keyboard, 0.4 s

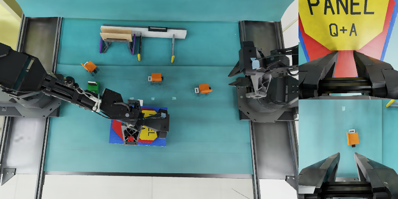R 275 642 215, -48 88 1, 3 0 100, 24. L -63 768 80, -7 100 0, -5 0 -100, 25. Camera 869, 0 97 22, 100 0 0

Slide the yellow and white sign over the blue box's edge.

R> x1 L> d22 s1
